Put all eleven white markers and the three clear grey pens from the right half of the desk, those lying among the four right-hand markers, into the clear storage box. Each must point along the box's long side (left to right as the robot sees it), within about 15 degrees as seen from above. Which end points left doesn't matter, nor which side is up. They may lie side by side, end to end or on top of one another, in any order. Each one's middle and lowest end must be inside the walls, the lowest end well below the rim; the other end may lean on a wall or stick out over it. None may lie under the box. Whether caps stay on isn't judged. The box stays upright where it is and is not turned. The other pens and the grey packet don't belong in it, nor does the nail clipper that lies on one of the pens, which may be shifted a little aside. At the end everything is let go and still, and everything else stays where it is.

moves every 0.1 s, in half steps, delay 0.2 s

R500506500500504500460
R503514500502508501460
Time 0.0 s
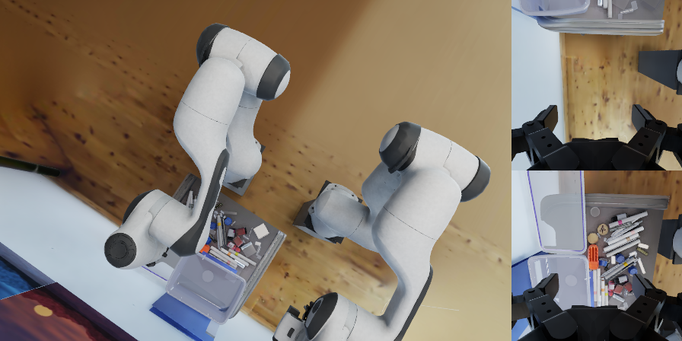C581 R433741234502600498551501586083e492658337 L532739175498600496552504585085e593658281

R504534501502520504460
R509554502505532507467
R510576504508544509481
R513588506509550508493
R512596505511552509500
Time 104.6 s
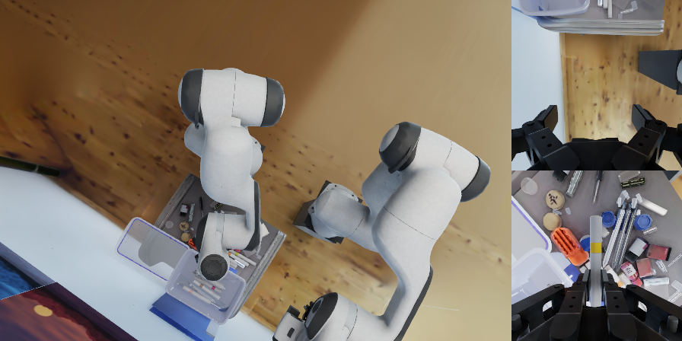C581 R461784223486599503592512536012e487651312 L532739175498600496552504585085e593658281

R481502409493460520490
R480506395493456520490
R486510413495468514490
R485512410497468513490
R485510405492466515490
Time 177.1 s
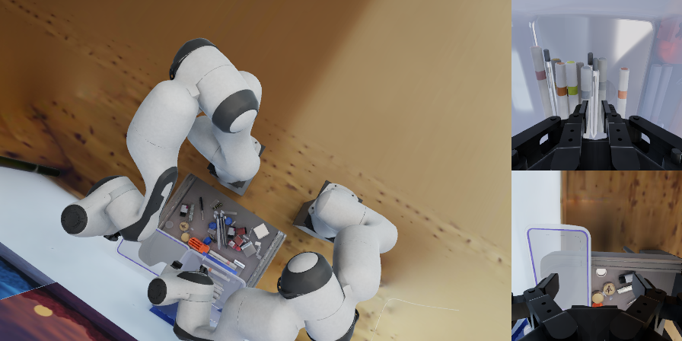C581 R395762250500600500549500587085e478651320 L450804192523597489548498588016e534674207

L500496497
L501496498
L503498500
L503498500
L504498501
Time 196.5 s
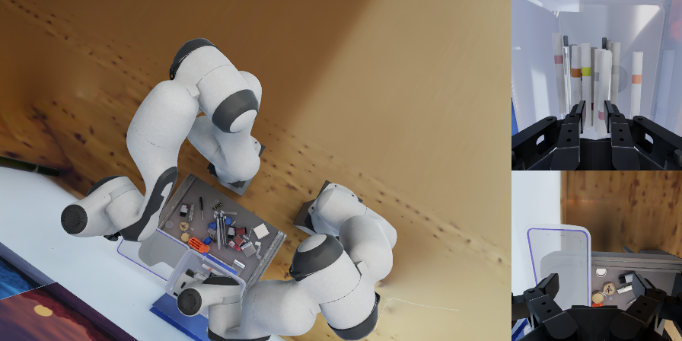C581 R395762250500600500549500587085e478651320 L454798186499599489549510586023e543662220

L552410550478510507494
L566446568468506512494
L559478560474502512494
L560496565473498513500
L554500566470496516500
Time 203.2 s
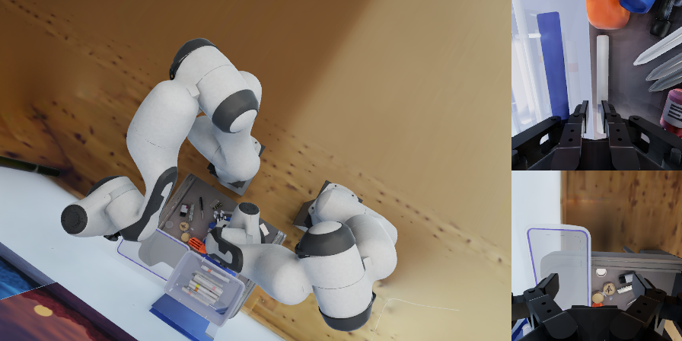C581 R395762250500600500549500587085e478651320 L470809205472572437540568561016e540662222

L502500504
L503496505
L503496505
L503496505
L503496505
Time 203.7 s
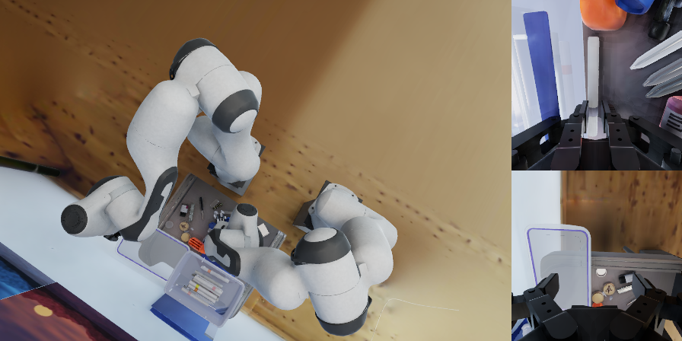C581 R395762250500600500549500587085e478651320 L469811205473573437540568562016e539664219

L503496505
L503496505
L503496505
L505496504
L506496500
L507496498
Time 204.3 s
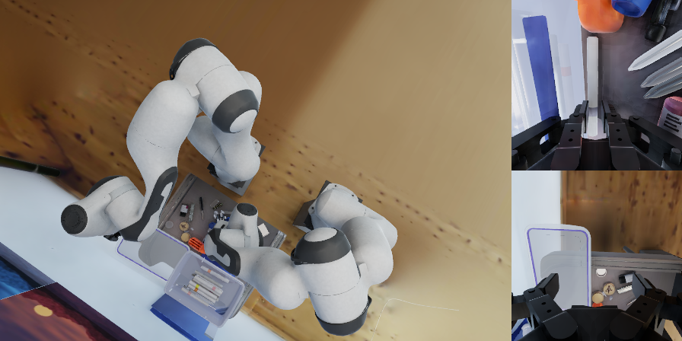C581 R395762250500600500549500587085e478651320 L469811206473573438541567562016e539663220

L507496498
L505496497
L505496497500498500484
L505496497499498502484
L505496497499498502485
L510506501
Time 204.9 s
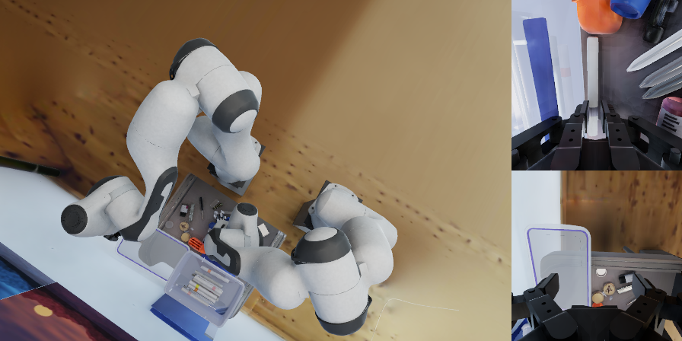C581 R395762250500600500549500587085e478651320 L469809205472573438541568561001e539663220

L503504497
L495498493
L491498492
L491498492
L491498492
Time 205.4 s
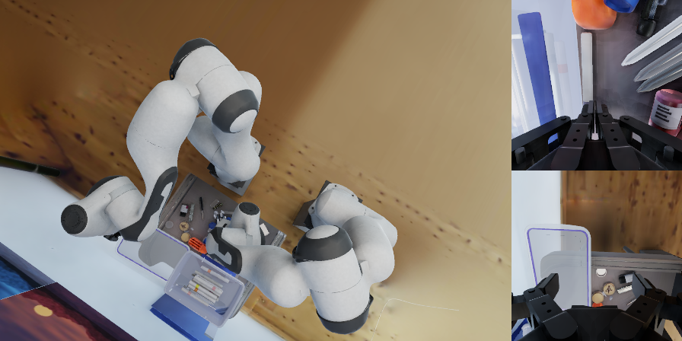C581 R395762250500600500549500587085e478651320 L471811207473574438541567562001e540663221

L492498493
L500492494501500498499
L508488497505500497499
L523474504507500495499
L536458513507502495499
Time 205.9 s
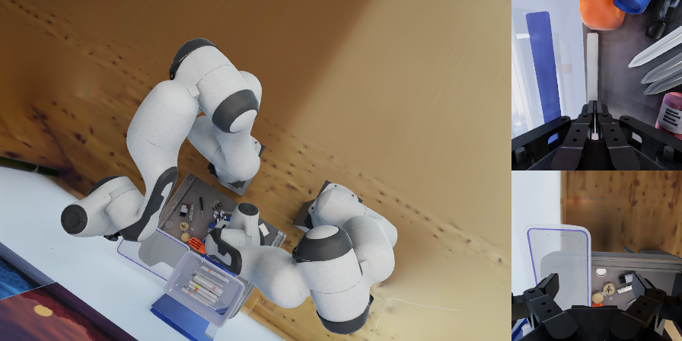C581 R395762250500600500549500587085e478651320 L470810205473573438539567562001e541662222

L540426521505504494499
L544400525504506495499
L531372522505508494499
L521354513504508495499
L514370505500508497499
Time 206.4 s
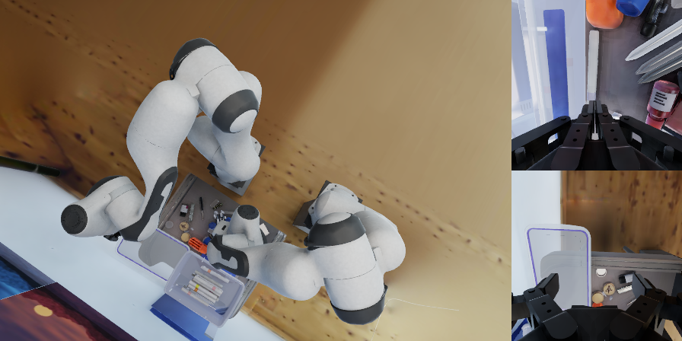C581 R395762250500600500549500587085e478651320 L473799210477581447540558571001e550656236

L514396499497508500499
L523440498496506499499
L524476503497506497499
L522496508500506497499
L516506512501506496499
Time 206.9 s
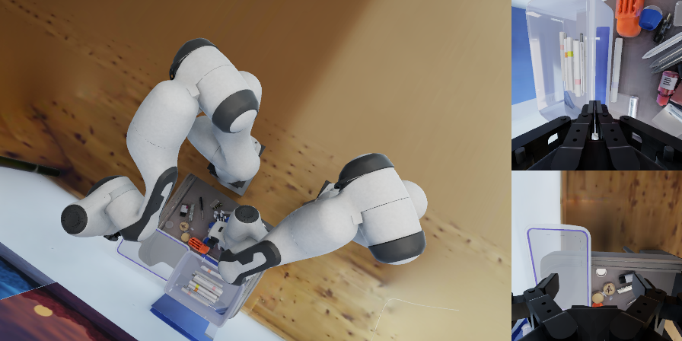C581 R395762250500600500549500587085e478651320 L473783209475581446540559570001e562651257

L511504512501506496499
L509502511501506496499
L508502509503506497499
L506500505
L504498501
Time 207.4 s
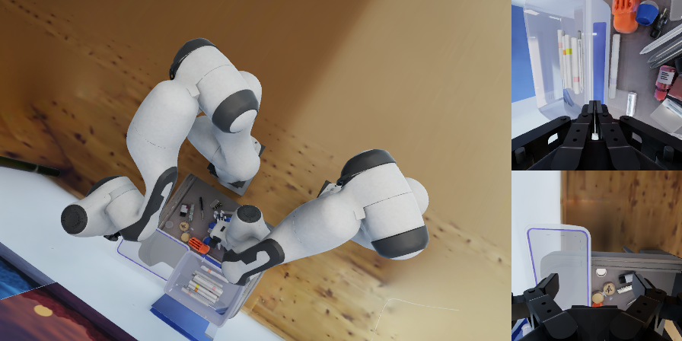C581 R395762250500600500549500587085e478651320 L474784210476582448542557570001e563651259

L503496500
L501494498
L500494500
hold
hold
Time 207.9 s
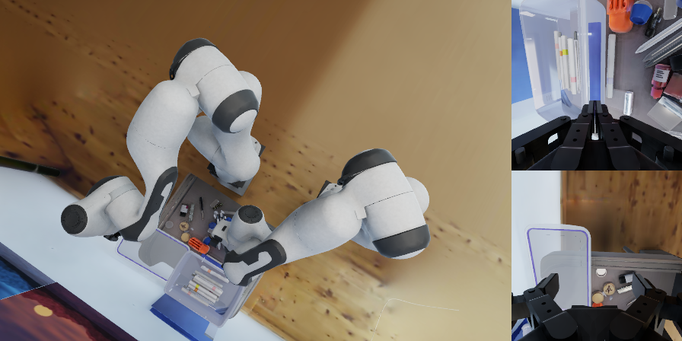C581 R395762250500600500549500587085e478651320 L475784210475582448543557570001e564651259

hold
hold
hold
hold
L499512502497500500518
L498522506493500502518
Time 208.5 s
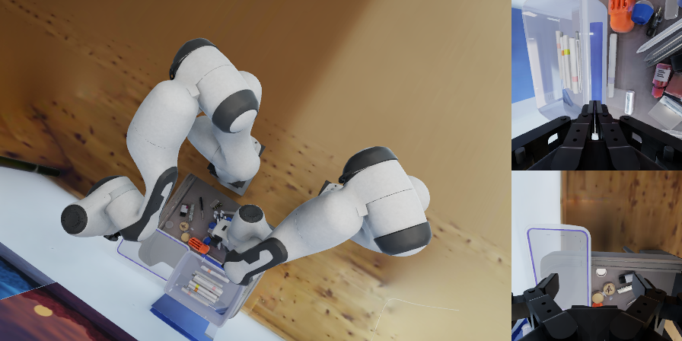C581 R395762250500600500549500587085e478651320 L475784210475582448543558570001e564651260

L495548512486502504517
L492568515483500507500
L488572516489500506500
L475574513495500506500
L468568504499500507500
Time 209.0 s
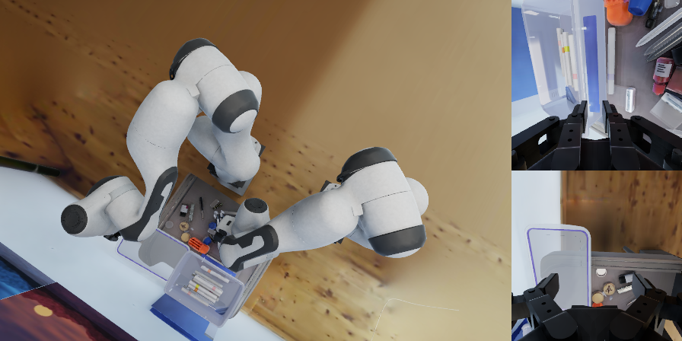C581 R395762250500600500549500587085e478651320 L478788212473575439544566561019e561651257

L460560497501498508500
L459554499502498510500
L456548502504498511500
L458540503504498511500
L458534503504498511500
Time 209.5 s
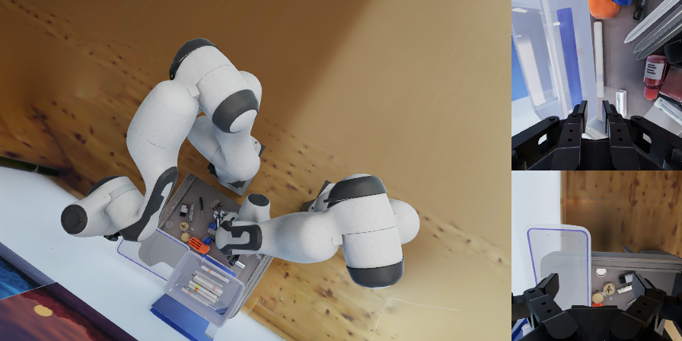C581 R395762250500600500549500587085e478651320 L478798211473571436544569558019e553653243

L459532501502498513500
L459530501502500513500
L460528503502500513500
L462524504504498511500
L462518504505498510500
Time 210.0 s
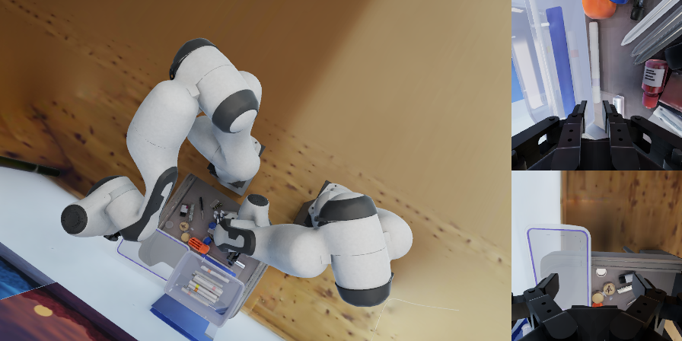C581 R395762250500600500549500587085e478651320 L477801210472570435544570556019e549655236

L462514504506498511500
L462512504504500511500
L465512504504500511500
L471514506505498510500
L482518511506498505500
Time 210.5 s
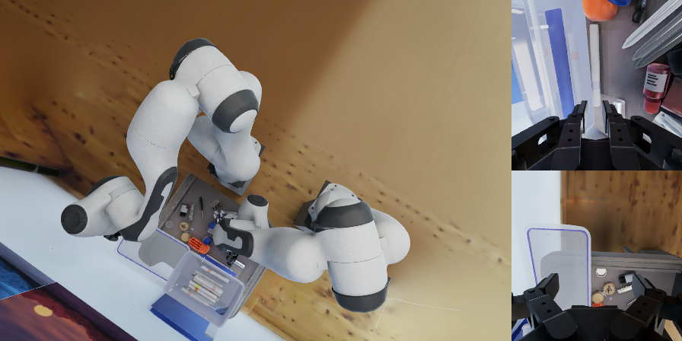C581 R395762250500600500549500587085e478651320 L475801209470569434542572556019e547656233

L494518510
L501514508
L503506505
hold
L501492498
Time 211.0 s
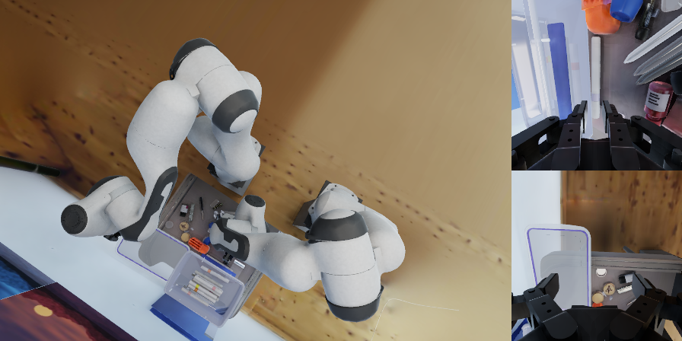C581 R395762250500600500549500587085e478651320 L473804211469571436539571559019e545658228

L500492497
L500492497
L500492497
L501492498
L501492498
L501492498
L503492497
L498500490
L495508482
L491516476
L491524476501500498500
L490530481
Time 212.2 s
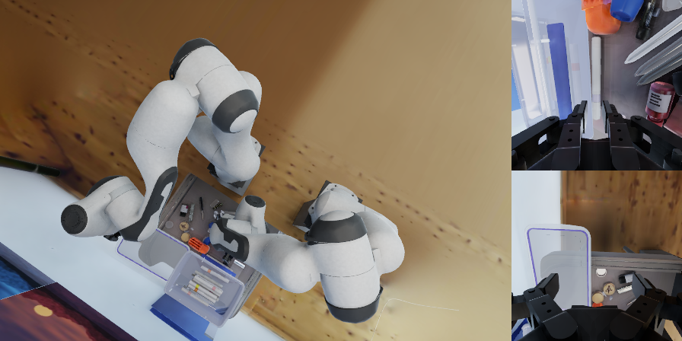C581 R395762250500600500549500587085e478651320 L472803209468569435540572557019e544658227

L491536489
L491540492505498497500
L491544495505498497500
L493542499507498495500
L493540502507498495500
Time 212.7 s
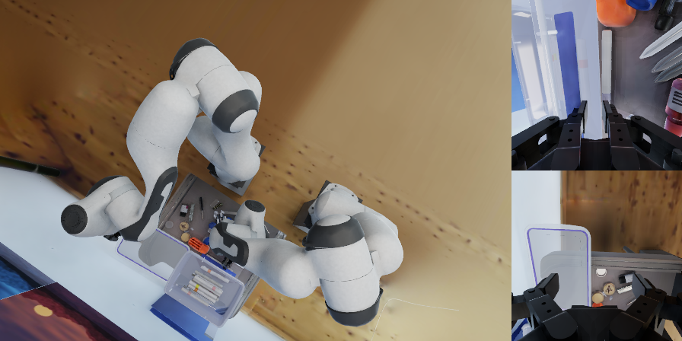C581 R395762250500600500549500587085e478651320 L471804204467568434540573556019e544659225

L493536502505498497500
L493532499505498497500
L493532499505498497500
L494530498505498497500
L494530498505498497500
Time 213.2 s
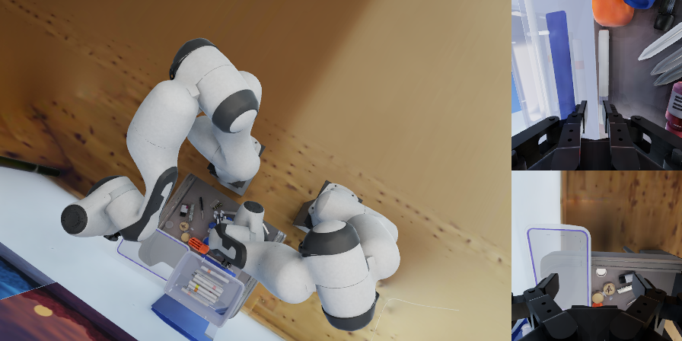C581 R395762250500600500549500587085e478651320 L470806204468568434540573556019e542660223

L496528499505498497500
L496528499505498497500
L496528499505498497500
L496528499505498497500
L494526500
L496524502
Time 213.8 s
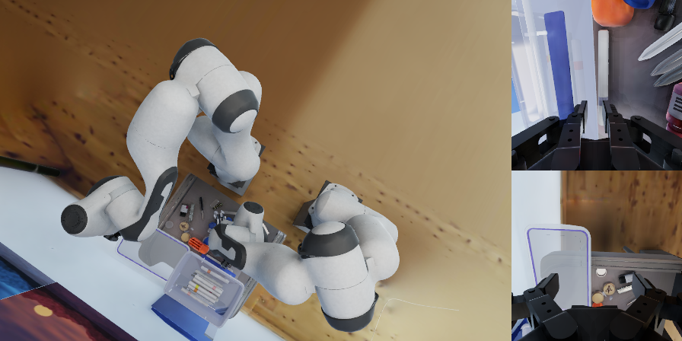C581 R395762250500600500549500587085e478651320 L470807204468569435540572557019e541662221

L497516503
L500508503
hold
L503494503
L503492503
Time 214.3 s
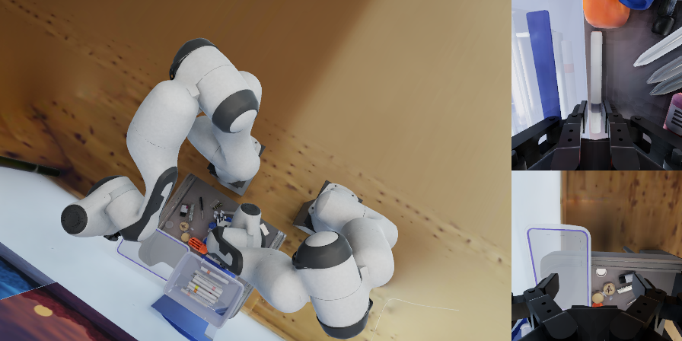C581 R395762250500600500549500587085e478651320 L469810204470571436539570559019e540664218

L504492501
L504492501
L504492501
L504492501
L504492501
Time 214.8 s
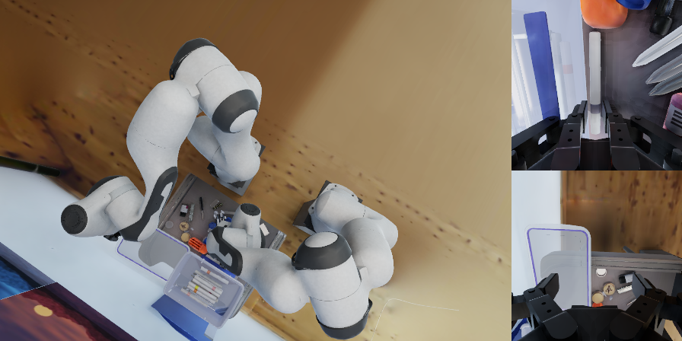C581 R395762250500600500549500587085e478651320 L469810204469571436540570558019e540664217

L504492501
L506492500
L506492500
L507494498
L507496498
L504498498
hold
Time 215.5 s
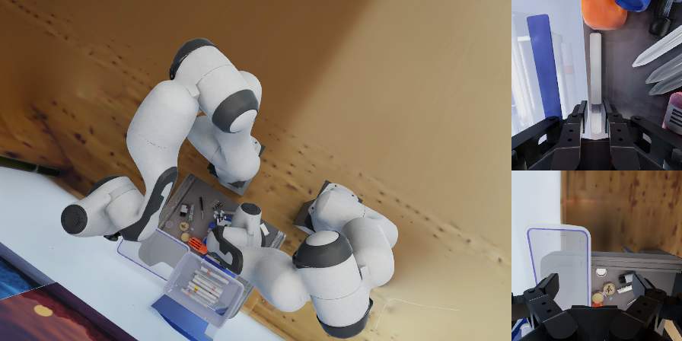C581 R395762250500600500549500587085e478651320 L470810204469570436541571557019e540664218

hold
hold
hold
hold
hold
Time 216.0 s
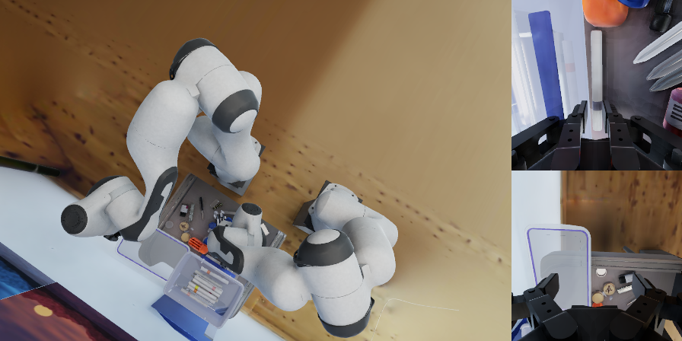C581 R395762250500600500549500587085e478651320 L470809204469570436541571558019e540663218

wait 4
L498504499
L498504499
L498504499
L498506499
L497506497
L497506497
L497506497
L497506497
L497506497
L498506499
L497506500
L497506500
L497506500
L497504500
hold
hold
hold
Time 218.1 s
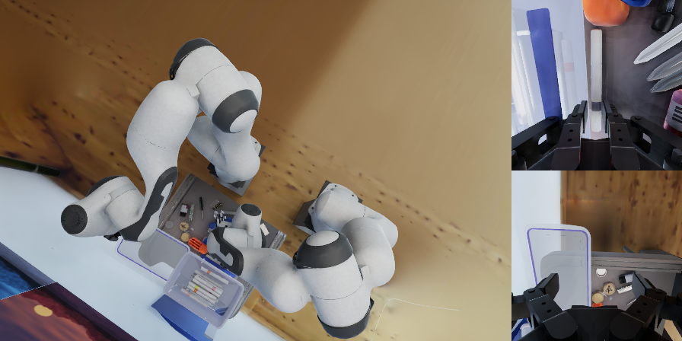C581 R395762250500600500549500587085e478651320 L470810204470571436540570559019e540664218

hold
hold
L500498500
L499500502
hold
L499502502
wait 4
